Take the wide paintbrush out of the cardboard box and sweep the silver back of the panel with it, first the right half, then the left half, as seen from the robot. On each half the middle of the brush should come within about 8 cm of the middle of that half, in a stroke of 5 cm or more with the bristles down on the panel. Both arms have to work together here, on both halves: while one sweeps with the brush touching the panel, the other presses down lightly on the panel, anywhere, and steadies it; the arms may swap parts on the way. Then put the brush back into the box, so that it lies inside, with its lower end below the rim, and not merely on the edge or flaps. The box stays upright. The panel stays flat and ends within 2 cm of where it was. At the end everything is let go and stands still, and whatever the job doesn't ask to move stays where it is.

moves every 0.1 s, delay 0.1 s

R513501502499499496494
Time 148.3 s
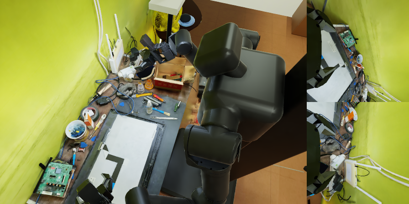C558 R475693436420558519523500597107e587690413 L436693276440559555570504572107e546686255

R527502504499499493494
R545500510499499489483
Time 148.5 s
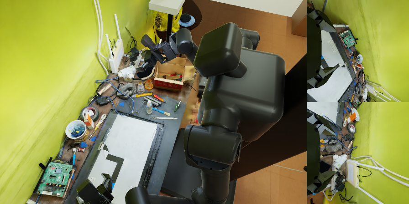C558 R479693436423561517522501598104e588690414 L436693276440559555570504572107e546686255

R561503513498499484486
R578506519498499479478e551458569
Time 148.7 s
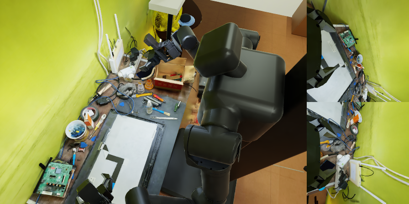C558 R483693435424564516521501598099e589689417 L436693276440559555570504572107e546686255

R593504522497498476485e566443573
R604503525496498473478e576429571
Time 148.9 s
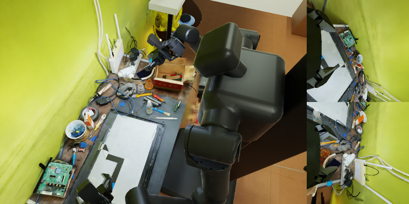C558 R493695436431571513519500598082e597683427 L436693276440559555570504572107e546686255

R608503525496498472485e578420560
R603502523497498472479e569422544
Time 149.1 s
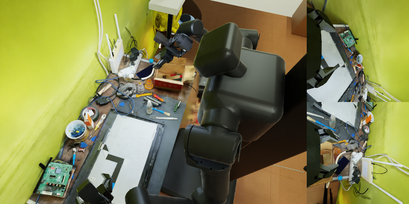C558 R509696439441580509517501599070e608673437 L436693276440559555570504572107e546686255

R585504520499498476486e551437523
R552505512500499486487
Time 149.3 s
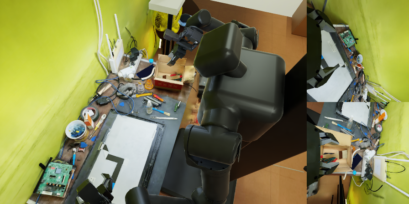C558 R529696442456590506515501599058e621659444 L436693276440559555570504572107e546686255

R532504507500499492493
R515502503500500496500e510486502
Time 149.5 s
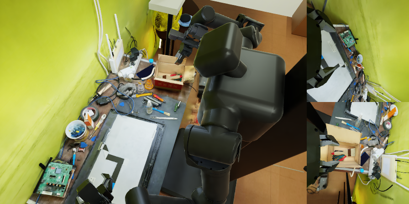C558 R538697444464593505514500599051e626653445 L436693276440559555570504572107e546686255

R504501502e505489503
hold
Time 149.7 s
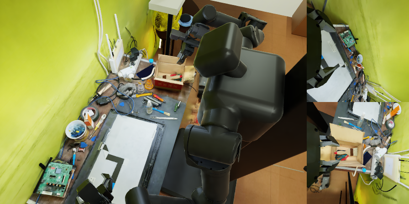C558 R540697444466594505514500599049e628651445 L436693276440559555570504572107e546686255

hold
hold
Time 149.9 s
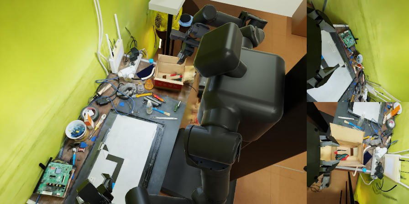C558 R540697444466594505514500599049e628651446 L436693276440559555570504572107e546686255

R500509500500499499500
R500517499
R498531497499498497500
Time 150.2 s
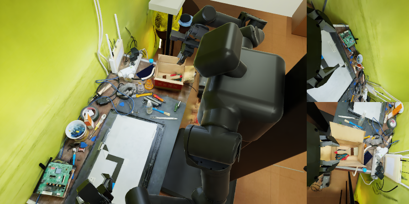C558 R541700445467594506514499599049e628652445 L436693276440559555570504572107e546686255

R497542497498497495500e494507500
R496546495498497495500e494503502
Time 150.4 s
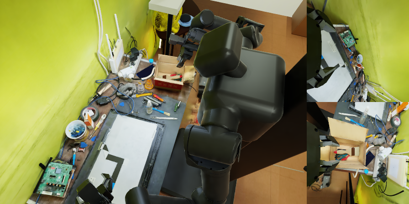C558 R540707445469595505512499599049e626655444 L436693276440559555570504572107e546686255

R499546496499497495500
R499544494498497495500
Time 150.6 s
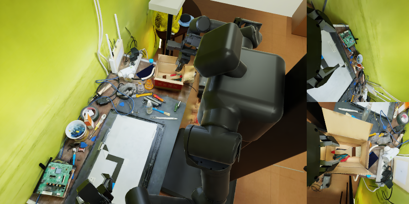C558 R539716445472596504510499599049e625656444 L436693276440559555570504572107e546686255

R498542495499498496500e492496509
R498535496499499498500e495487514
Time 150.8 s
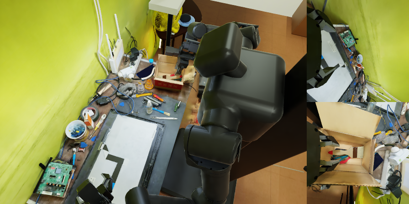C558 R539725444475597503509499600049e623658444 L436693276440559555570504572107e546686255

R504532497499498497500
R504524498
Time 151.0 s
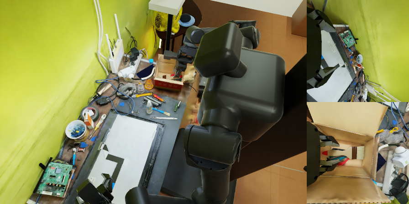C558 R538732444476597502508500600049e623655447 L436693276440559555570504572107e546686255

R501518498
R500509500500500500460e497494506
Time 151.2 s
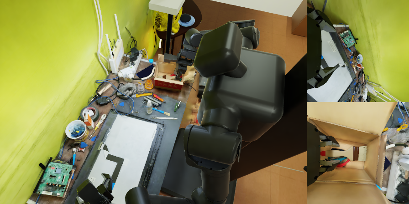C558 R539737443477597501507500600049e622655447 L436693276440559555570504572107e546686255

R500503499500500500460e497493507
R502501501501500499464
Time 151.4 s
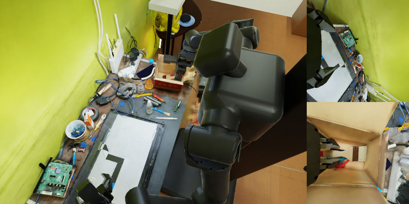C558 R538738443477597501507500600030e622654448 L436693276440559555570504572107e546686255

R502501499500500499478
R501501499500500499478
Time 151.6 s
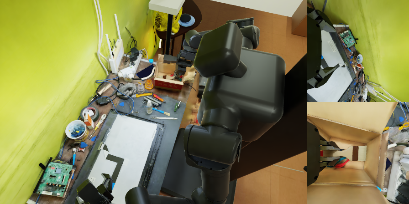C558 R539738443477597502507500600023e622654448 L436693276440559555570504572107e546686255

R501501500500500499478
hold
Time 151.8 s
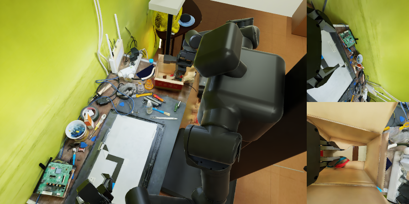C558 R539738443477597502507499600023e621654448 L436693276440559555570504572107e546686255

hold
hold
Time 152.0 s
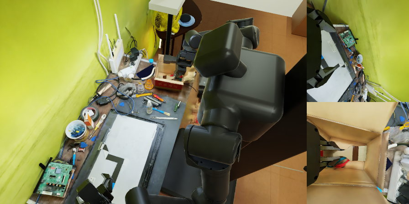C558 R539738443477597502507500600023e621654448 L436693276440559555570504572107e546686255

hold
R500493500499500496490 L499496512502502504500
R499487500499500492490 L498492524504503508500
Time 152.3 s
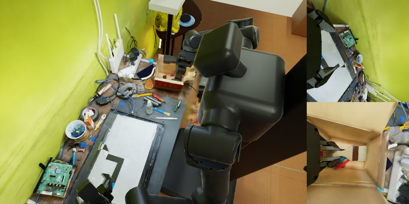C558 R539738443479598502507500600023e620654449 L436693276440558555570504571107e547686256

R495473502500500490490 L498486544509505513491
R493461503500500490490e466471531 L497481558512507517491
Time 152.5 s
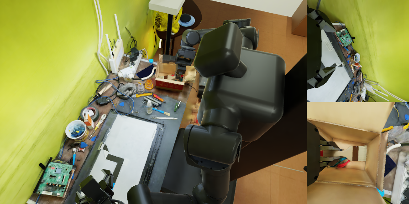C558 R541734442487599500507501600023e616654451 L435691282438551559571507570106e548688260

R493447505500500501490e496444531 L501478563516505517487e519507528
R501439508501500510490 L505477561520503515492e521504524
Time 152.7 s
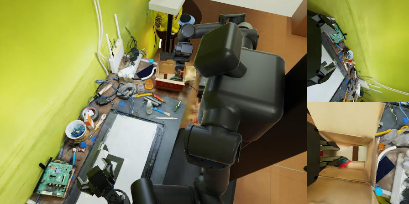C558 R539725442491600498508502600023e612649456 L435686295434536566573509567099e551690267

R498439496494501517490 L511480558522502509489
R492442492489503522490 L512480557525500504492
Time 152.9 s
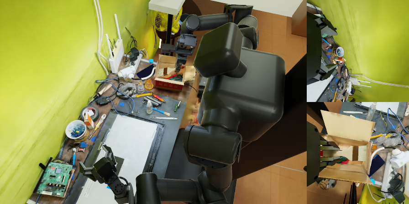C558 R539716442486599499507502600023e615642458 L436682304433523570574508567094e555691271

R478454482483505520490e522511481 L514479553527497499488e524494500
R468466472479505515490e507495498 L518485549527496493491e525491490
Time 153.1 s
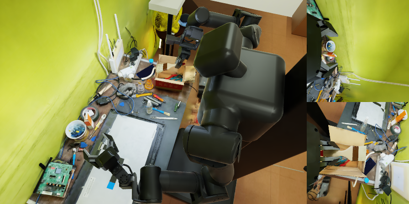C558 R536702439468594487508517598023e624648450 L438676318431504572572494569086e560691277

R466480465482503507490 L520494543524496486488
R462488457483503503490 L519498539522495482492
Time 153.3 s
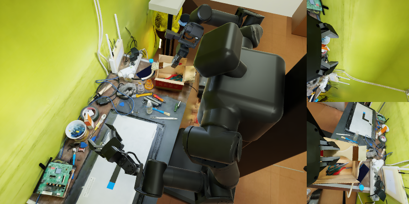C558 R529696432459587474509532594023e624647451 L441674326428495569568476569079e565689275

R460496452486501500490 L518502534519494478490e513494496
R462500451489500498490 L519507532516496475493e508496494
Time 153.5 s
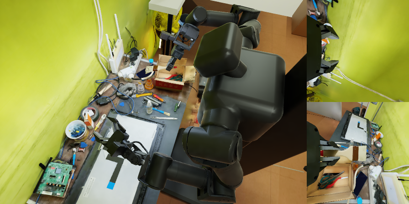C558 R523694425457584467510541591023e621644454 L444673332425495566562460568074e568688276

R478501469494499497490 L513505520508499486500
R486503479497500497490 L512508518505499485494
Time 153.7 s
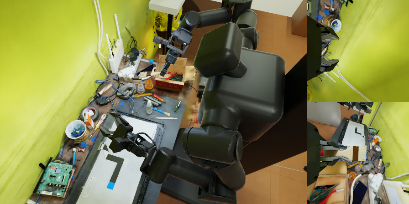C558 R513694414458581459511550586023e611635462 L448675338422502562549440564068e570687275

R482501477497500498490 L508508511503499488495e498500494
R470500461495500498490e463570486 L511506516505499484500e496501499
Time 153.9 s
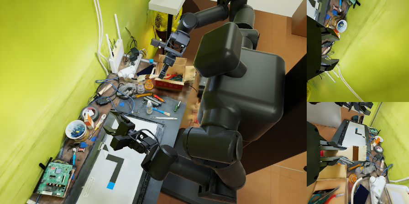C558 R511695410460581458513551585023e606635463 L450677341421509561541434563065e570687275

R459499446493500498490e448576478 L517516519503498475494
R458501440493499496490 L522516524503499472494
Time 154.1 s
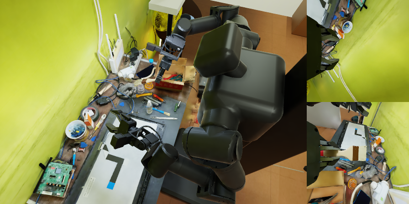C558 R505696402462581455515553583023e598648460 L452681344423520560529427562062e569688275

R460503440495499495490 L523516521501499472492e484507505
R461505441497500494490 L525519520498501471495e479508504
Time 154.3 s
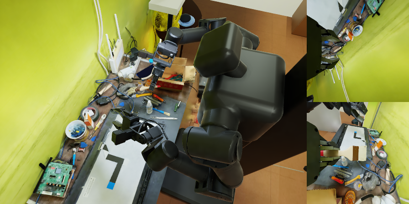C558 R497698391465581452517556581023e586660455 L457685348428536559511422561058e567689278

R465506442497500494490 L525519519497502473493
R466506444497499494490 L524518518496502474495
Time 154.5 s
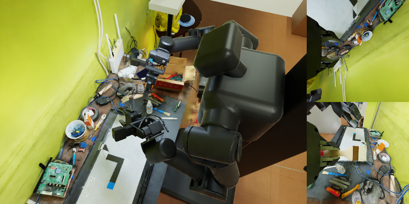C558 R489699379469581450520556580023e574667448 L463689351438552558495423563054e563690279

R475504460498499496490 L518512514498502481500e480505502
R483501474499500498490 L510506510499501489500e482503492
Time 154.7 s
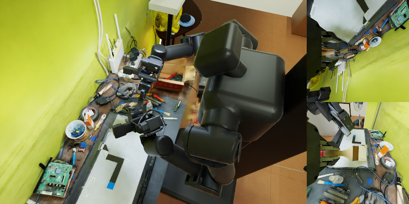C558 R483701369473581448522557579023e565671442 L468693354449564557482427566051e560691282

R491500490 L505505505499501495500
R496499497 L502501504
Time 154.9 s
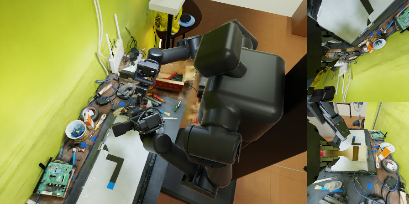C558 R481701365474582448523557579023e561672439 L469694355453568556478429566050e557692280

R498499501
R498499501
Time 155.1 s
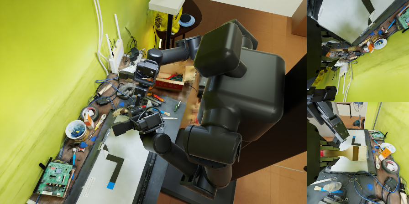C558 R480701364474582448523557579023e560672438 L470694356454568557477429567050e556692280

R498499501
R498499501
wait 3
L495506505
L490513510501500501500
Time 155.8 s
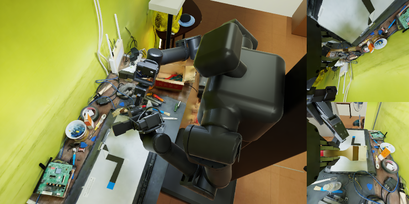C558 R480701364474582448523557579023e560672438 L470694356454568557478429567050e556692280

L485521517e485501492
L483527521501500501500e479502490
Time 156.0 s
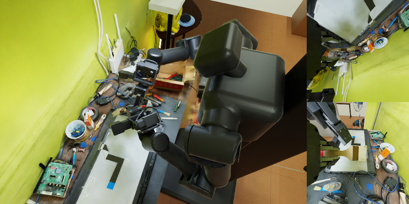C558 R480701364474582448523557579023e560672438 L467698359453567558478428566050e554692280

L487523518
L492517513
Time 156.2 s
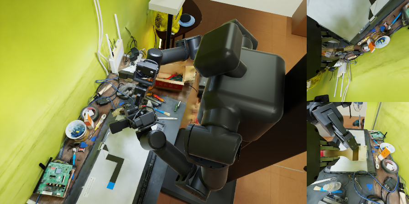C558 R480701364474582448523557579023e560672438 L463703363452566558479427565050e550693278

L495507506500500500460e489500494
L498502502501500499460e492499492
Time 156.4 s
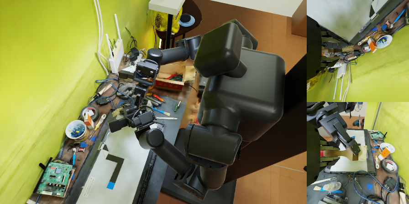C558 R480701364474582448523557579023e560672438 L462706365453566558479427565045e549693279

L500500500500500500462
L500500500500500500481
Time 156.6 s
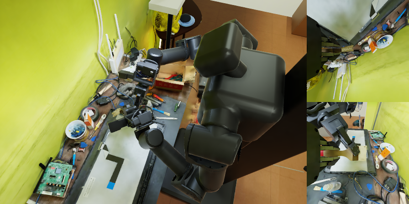C558 R480701364474582448523557579023e560672438 L462706366453566559478427565016e547693277

L500500500499500500489
L500500500500500500489
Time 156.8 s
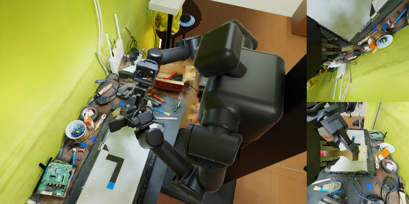C558 R480701364474582448523557579023e560672438 L462706366453566559478427565013e547693277

L500500500500500500489
hold
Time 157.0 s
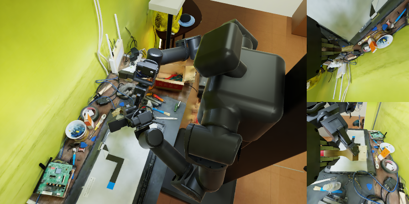C558 R480701364474582448523557579023e560672438 L462706366453566559478427565013e547693277

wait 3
R501500499500500499527
R501500499500500499527
R500500500500500500522
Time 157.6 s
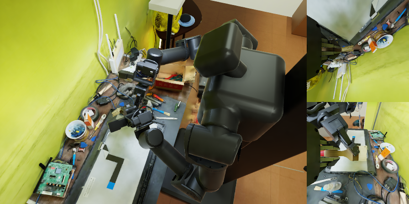C558 R480701364474582448523557579033e560672438 L462706366453566559479427565013e547693278

R500501500500500500506
hold
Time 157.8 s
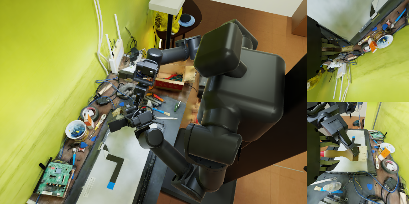C558 R480701364474581448523557579047e560672438 L462706366453566559478427565013e547693278

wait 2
R502498502 L498505496
R503495504 L495511493
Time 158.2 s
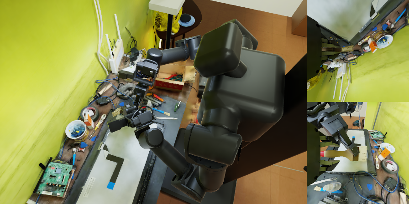C558 R480701364474582448523557579047e560672438 L461706366453566559478427565013e547693277

R506492505 L491520487504498495490e490496477
R507492506501502501500 L489525484508497490490e487495473
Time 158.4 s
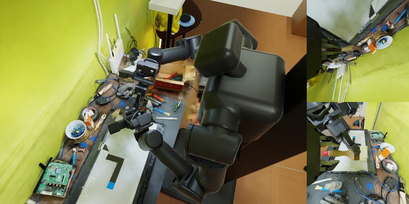C558 R481700365474582448523557579047e561672439 L460709364453565560477426563013e546692275

R512512500504507503490e520503506 L488529480510495484490
R516531493506511504490e530513498 L487527480514493481490
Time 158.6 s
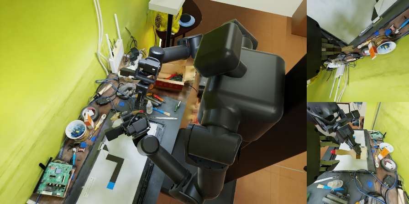C558 R482699366471582451525556579046e563672440 L458714361458565563469424557013e544692270

R526550484508514504478 L485527479516492480490e491496487
R527559479509517506483 L487528479516493480490e488496486
